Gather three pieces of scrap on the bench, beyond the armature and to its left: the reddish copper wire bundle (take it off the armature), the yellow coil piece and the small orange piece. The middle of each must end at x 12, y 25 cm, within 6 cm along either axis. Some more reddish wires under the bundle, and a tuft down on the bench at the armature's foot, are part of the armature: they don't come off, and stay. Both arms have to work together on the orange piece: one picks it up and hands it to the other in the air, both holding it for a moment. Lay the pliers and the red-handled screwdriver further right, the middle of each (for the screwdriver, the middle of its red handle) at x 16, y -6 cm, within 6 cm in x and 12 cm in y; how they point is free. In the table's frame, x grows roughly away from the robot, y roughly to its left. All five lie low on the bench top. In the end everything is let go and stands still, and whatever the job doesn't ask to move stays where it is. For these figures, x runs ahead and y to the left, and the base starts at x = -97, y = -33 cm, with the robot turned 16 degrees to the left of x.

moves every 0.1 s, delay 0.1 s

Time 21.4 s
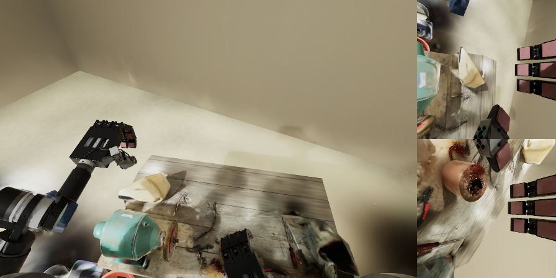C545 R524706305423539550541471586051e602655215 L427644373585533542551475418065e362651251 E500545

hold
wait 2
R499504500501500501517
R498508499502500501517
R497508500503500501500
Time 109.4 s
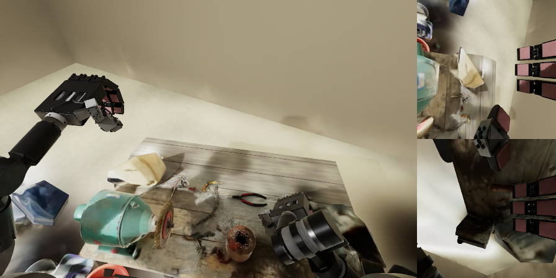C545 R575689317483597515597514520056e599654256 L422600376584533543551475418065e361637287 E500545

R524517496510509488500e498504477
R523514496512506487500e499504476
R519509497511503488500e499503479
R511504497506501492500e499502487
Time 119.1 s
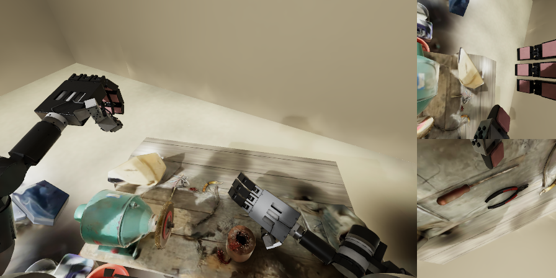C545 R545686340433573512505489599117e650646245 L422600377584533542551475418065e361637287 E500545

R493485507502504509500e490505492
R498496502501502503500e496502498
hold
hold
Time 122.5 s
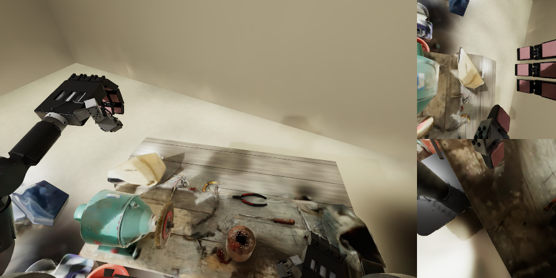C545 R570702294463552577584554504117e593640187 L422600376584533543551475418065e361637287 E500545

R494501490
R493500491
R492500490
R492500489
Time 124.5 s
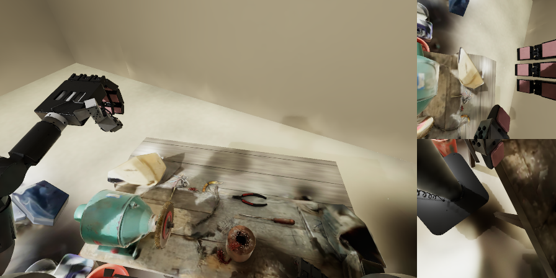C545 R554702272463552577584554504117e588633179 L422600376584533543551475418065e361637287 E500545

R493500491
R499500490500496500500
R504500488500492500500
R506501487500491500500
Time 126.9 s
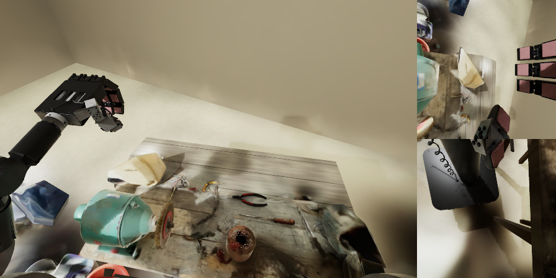C545 R562702254433552552574554541117e625625169 L422600377584533542551475418065e361637287 E500545

R502500498500498500500
R502500498
R502500498500498500500
hold
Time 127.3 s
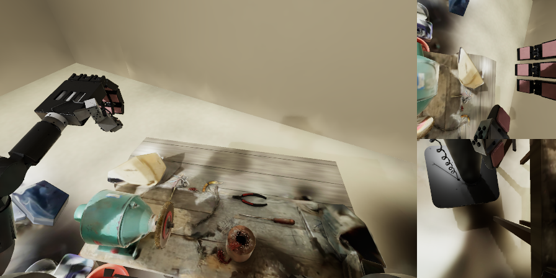C545 R562702253431552550573554543117e627624169 L422600377584533542551475418065e361637287 E500545

R500500499
R500500498
R500500497e497496496
R500501497e496496495
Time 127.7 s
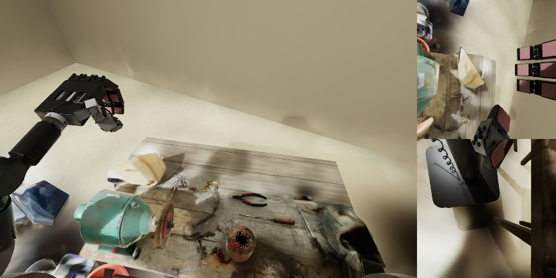C545 R562701252431552550572554543117e628623169 L422600377584533542551475418065e361637287 E500545

R500501497
R500500498
R500500498
hold
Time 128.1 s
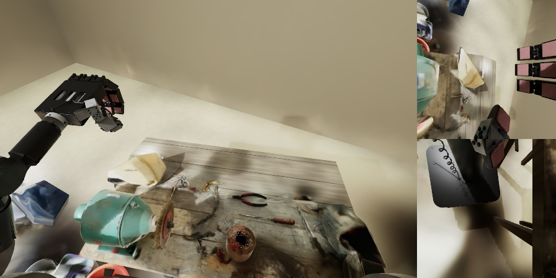C545 R562702251431552550572554543117e627622168 L422600377584533542551475418065e361637287 E500545

hold
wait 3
R499500497
R499500495
R499500495
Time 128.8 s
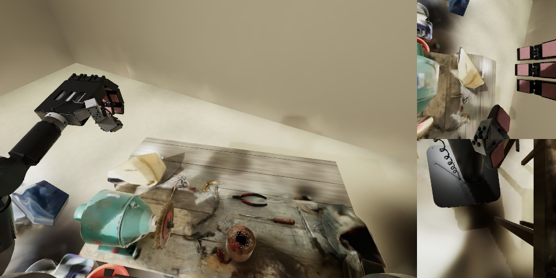C545 R562702250431552550572554543117e627622167 L422600377584533542551475418065e361637287 E500545

R499500495
R499500495
R499500495
R499501495
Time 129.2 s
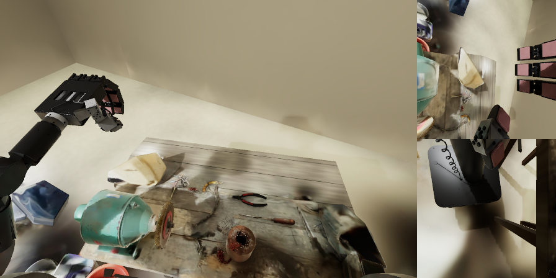C545 R562702248431552550572554543117e627621167 L422600377584533542551475418065e361637287 E500545

R500501495
R500499501
R501498507e497498498
R501493505e498495496
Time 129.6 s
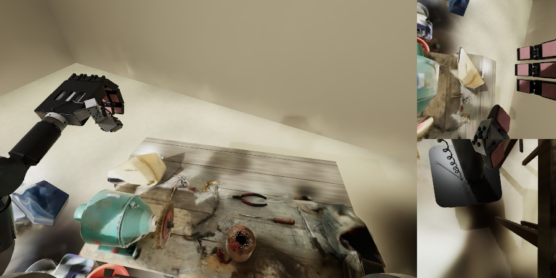C545 R562701248431552550572554543117e627621166 L422600377584533542551475418065e361637287 E500545

R501488501
R500486500
R500486500
R500487500
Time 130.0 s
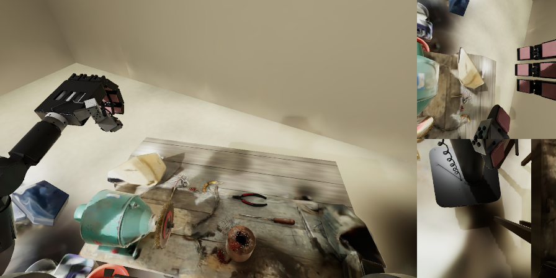C545 R562696249431552550572554543117e627618164 L422600377584533542551475418065e361637287 E500545

R500491500
R500493500500500500460
R500491500500500500460
R500495500500500500476
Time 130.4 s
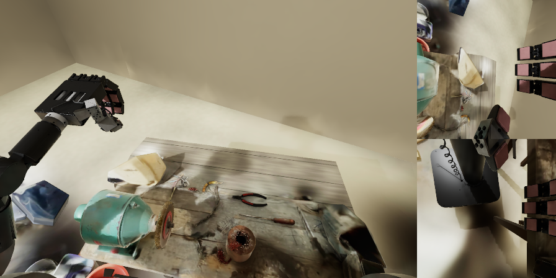C545 R562691249431552550572554543078e628616163 L422600377584533542551475418065e361637287 E500545

R500499500500500500473
hold
hold
hold
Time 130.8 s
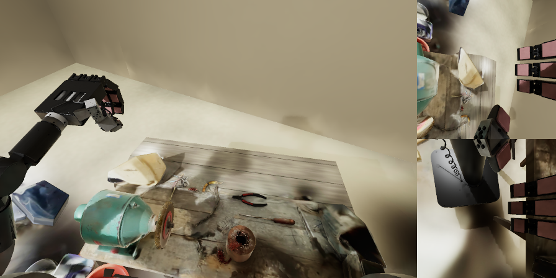C545 R562691249431552550572554543051e628616163 L422600377584533542551475418065e361637287 E500545

hold
R501501503502499499500e502503503
R505503513509496496500e507511510
R510504525516492492500e514520520
R512505534522488488500e520526529
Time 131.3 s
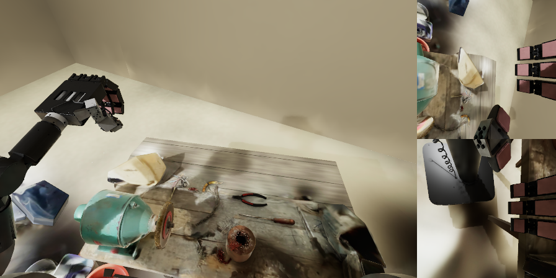C545 R564692254431550553572542555051e632621169 L422600377584533542551475418065e361637287 E500545

R511504540527484486500e523529537
R510504540529480486500e527528542
R509505536529477486500e528525545
R509508530526477486500e526521546
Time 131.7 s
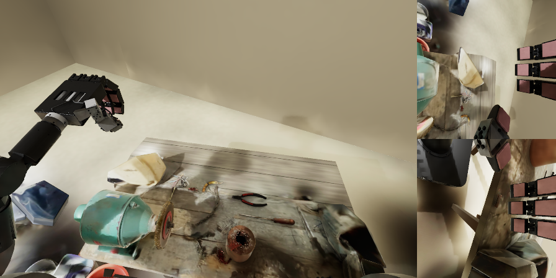C545 R568693271425542551555497583051e642632185 L422600377584533542551475418065e361637287 E500545

R509512523522477486500e524516544
R510514517517479488500e520511538
R510514512512485491500e514507529
R507509507507491494500e508504517
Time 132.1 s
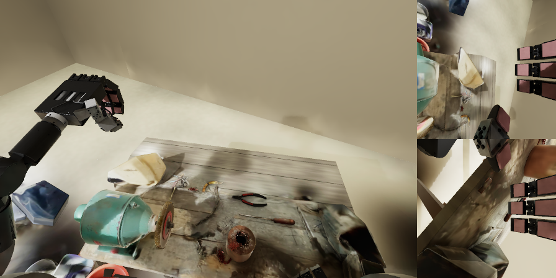C545 R572699278418543538525467591051e650637200 L422600377584533543551475418065e361637287 E500545

R503503503502497498500e503501506
hold
hold
hold
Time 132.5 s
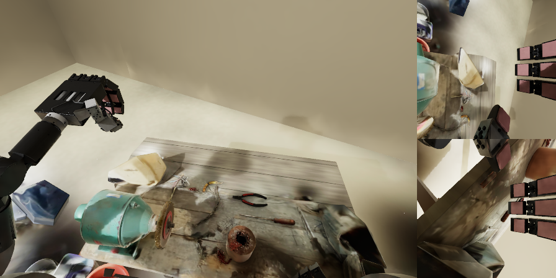C545 R572700279418544537522465591051e652638203 L422600377584533542551475418065e361637287 E500545

hold
R504504501
R508508502
R509509503500499499500
R505510502e490503494
R501511501e484505492
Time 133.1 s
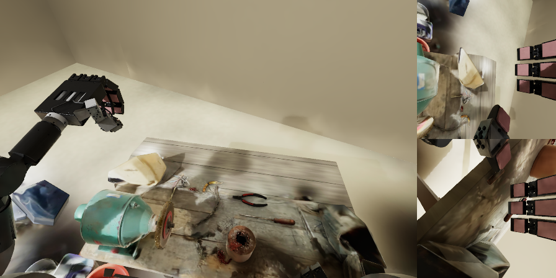C545 R575704280418544535520464591051e651639204 L421600376584533543551475418065e361637287 E500545

R501508501
R500505500
R500504500
R500503500
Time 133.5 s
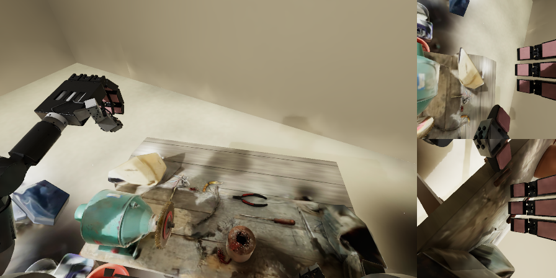C545 R575706279418545536520464591051e647640202 L422600377584533543551475418065e361637287 E500545

R500501500500500500492
R500500500500500500492e495500496
Re495500496
hold
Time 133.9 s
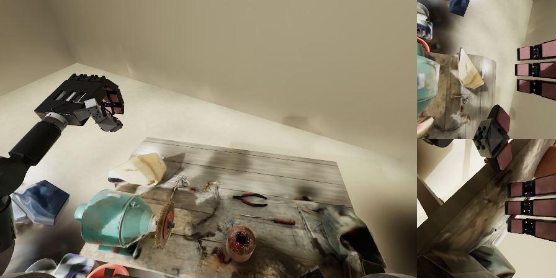C545 R575707279418545536520464591043e646640202 L422600377584533542551475418065e361637287 E500545

hold
hold
R500500500500500500493
R500500500500500500493
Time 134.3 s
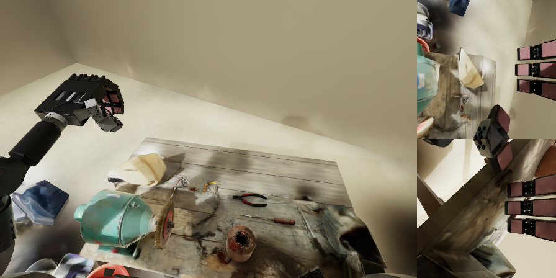C545 R575707279418545536520464591035e646640202 L422600377584533543551475418065e361637287 E500545

R500500500500500500493
R500500500500500500492
R500500500500500500493
R500500500500500500492
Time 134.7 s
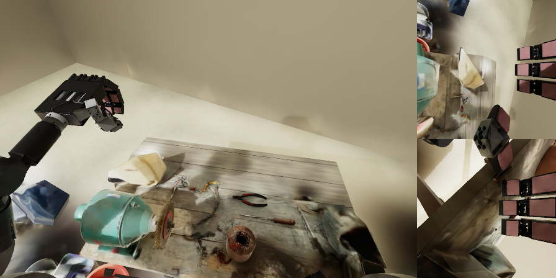C545 R575707280418545536520464591019e646640201 L422600377584533543551475418065e361637287 E500545

R500500500500500500493
R500501500500500500492
hold
R500499500
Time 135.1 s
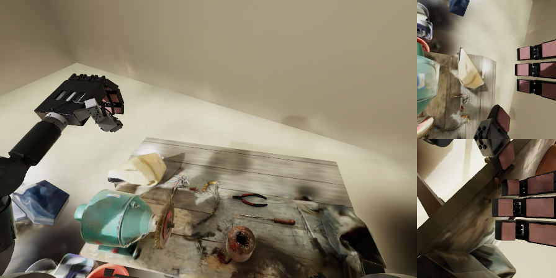C545 R576707280418545536520464591010e646640201 L422600377584533543551475418065e361637287 E500545

R500496500
R500494500
R497491502
R493490504
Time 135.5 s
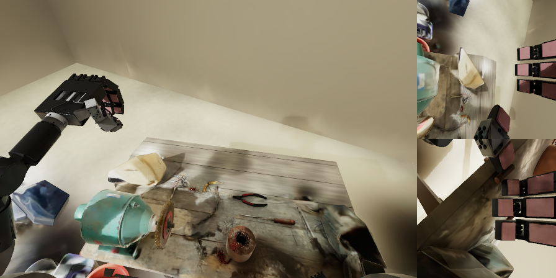C545 R575704280418545536520464591010e647639201 L422600377584533543551475418065e361637287 E500545

R492490504
R493490504
R494492503
R494492503
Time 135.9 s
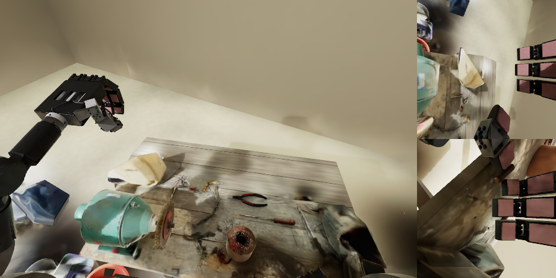C545 R571700282418545536520464591010e649638200 L422600377584533542551475418065e361637287 E500545

R493490504
R492490505
R492490504
R494491503
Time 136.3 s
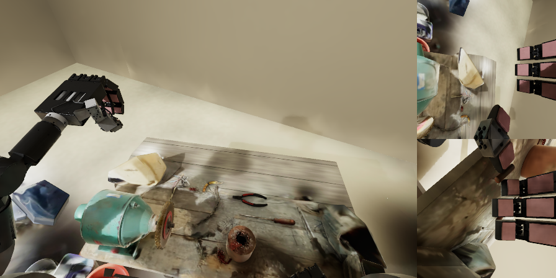C545 R568696284418545536520464591010e650637199 L422600377584533542551475418065e361637287 E500545

R498496502
hold
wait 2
R500499501500501501500e498501500
R498497505499502503500e496502499
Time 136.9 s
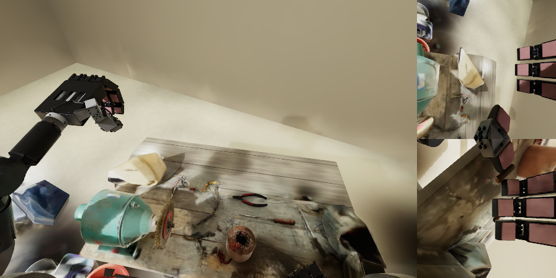C545 R567695284418544536521465591010e649637199 L422600377584533542551475418065e361637287 E500545

R496494510497504506500e494503499
R496489515495507510500e492504499
R495486518494508513500e489505498
R494485521493509516500e486506498
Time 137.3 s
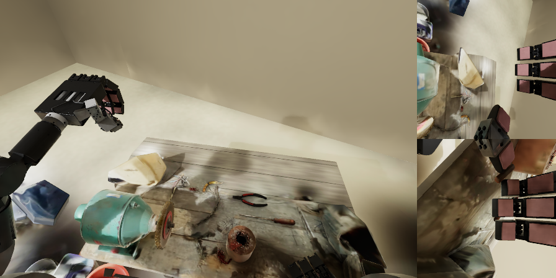C545 R566690291416535541534475591010e646639198 L422600377584533543551475418065e361637287 E500545

R494484524492510518500e484507498
R494482525491511521500e482507498
R495481525490512524500e480507497
R494482524489512526500e479507497
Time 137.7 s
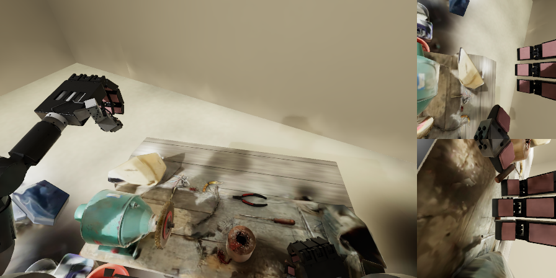C545 R564683302416514552553502585010e638642198 L422600377584533543551475418065e361637287 E500545

R494482524488511528500e477506497
R494483523488510530500e476506496
R493483521488511532500e475506497
R492483519488510534500e473505498
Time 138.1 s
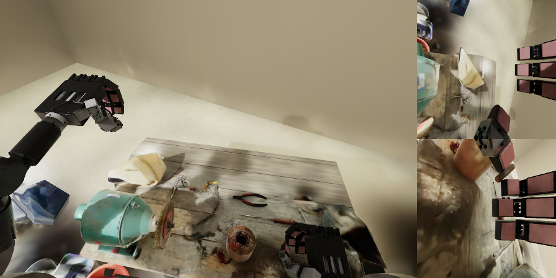C545 R561675312426487566555544571010e628644196 L422600377584533543551475418065e361637287 E500545

R490483518489509536500e473504497
R490484516490509536500e472504498
R488484515490508536500e473502498
R487483514490507536500e473501498
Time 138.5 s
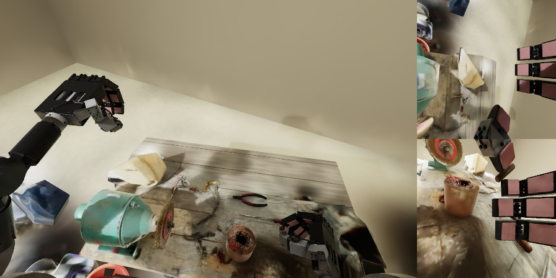C545 R556668320450463578527579555010e616646195 L422600377584533543551475418065e361637287 E500545

R487481512492506536500e474500497
R487481510493506535500e475499498
R487481509493506534500e475499499
R487480509494505533500e477498499
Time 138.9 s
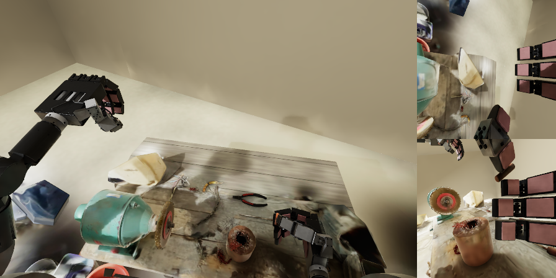C545 R551660325482453587484588544010e606646195 L422600376584533543551475418065e361637287 E500545

R489480508495504531500e478498499
R490481507496504528500e480497499
R491482507497504525500e481498500
R492484506497503522500e484498500
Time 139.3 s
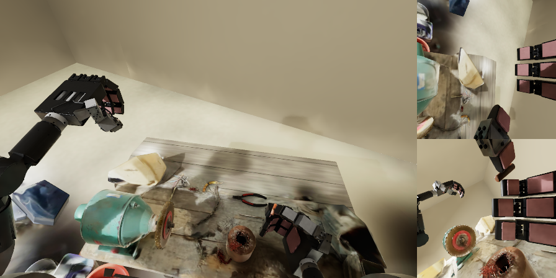C545 R546651328508456590449575542010e597645194 L422600376584533543551475418065e361637287 E500545

R494486504497502519500e487498499
R496489503498502515500e490498499
R497493502499502511500e492498499
R498496501499501506500e495499499
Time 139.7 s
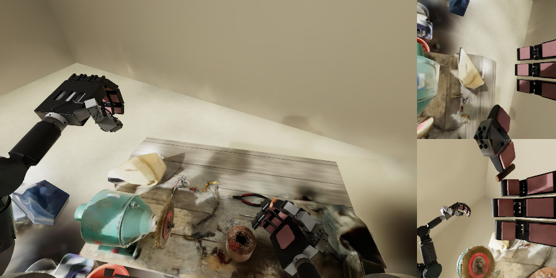C545 R544646330521462590434562542010e593644194 L422600376584533543551475418065e361637287 E500545

Re498500500
hold
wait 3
L504501501e503501501
L516503503501502500500e507502501
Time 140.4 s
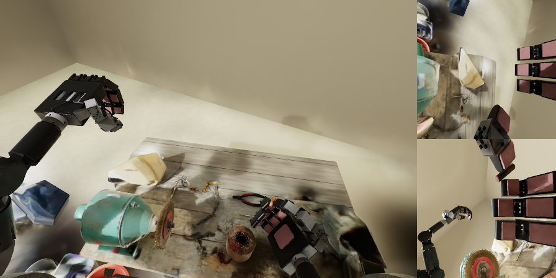C545 R544646330522463590433562541010e592644194 L422600377584533543551475418065e362638287 E500545

L532506505502506499500e511503501
L547510506503508499500e516505501
L560513505503510500500e522506501
L573516501504513501500e525506501
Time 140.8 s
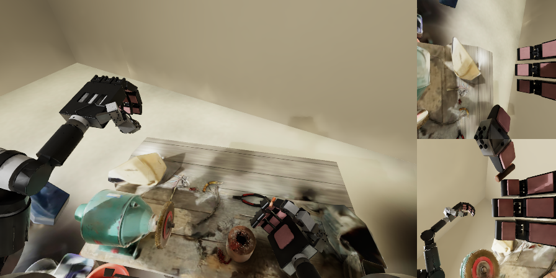C545 R544646330522463590433562541010e592644194 L442604379589530533541479411065e368640287 E500545

L583520494506515501500e526506500
L590523485507517502500e528506498
L595526475507518502500e530505498
L597528464507519502500e530504498
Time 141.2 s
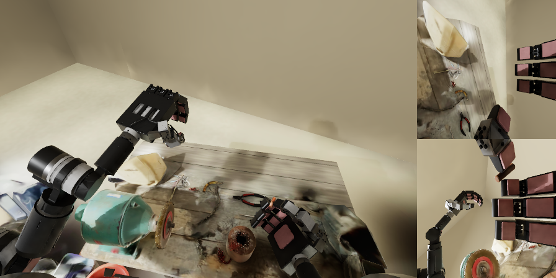C545 R544646330522463590433562541010e592644194 L482613373595529513516489402065e380642287 E500545

L594529454508521504500e529503498
L588530447509521504500e527502497
L580530442508520503500e525501496
L568529440508520503500e523501496
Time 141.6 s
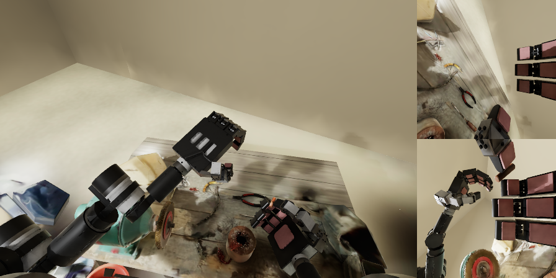C545 R544646330522463590433562541010e592644194 L521626350593534486484503401065e392643286 E500545

L555527442507518503500e519500497
L542524450505514503500e516499498
L529517463504511502500e512499498
L516510479503506501500e507500499
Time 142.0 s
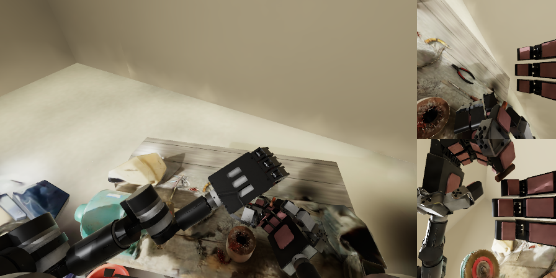C545 R544646330522463590433562541010e592644194 L541636328586540469462511408065e399643285 E500545

L505504493e503500499
hold
hold
hold
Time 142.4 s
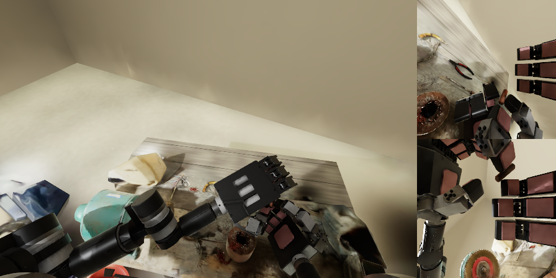C545 R544646330522463590433562541010e592644194 L542637326586540468461511409065e400643285 E500545

hold
L503502501499503500500
L505504503499505501500
L504504504500504501500
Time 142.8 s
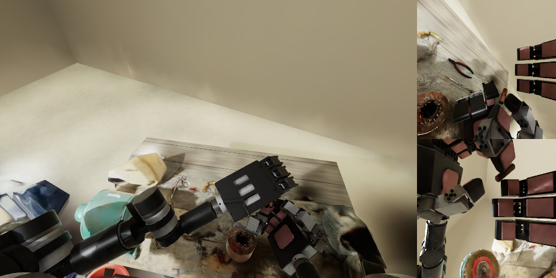C545 R544646330522463590433562541010e592644194 L543638326584540464457510410065e400641287 E500545

L504503503500504501500
L503502502500503501500
L502502501
L502504500
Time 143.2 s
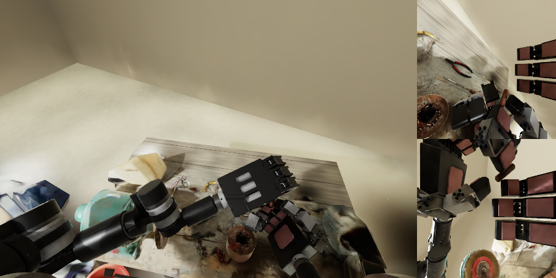C545 R544646330522463590433562541010e592644194 L544639327582541461453510412065e400638291 E500545

L502504500
L501504499
L501504499
L501503500
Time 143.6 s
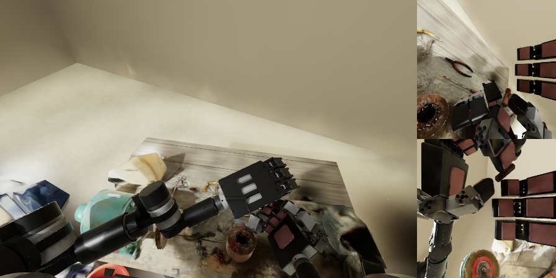C545 R544646330522463590433562541010e592644194 L545641327582541460453510412065e401639290 E500545

L501502500
L502502500
L502501501
L501501501
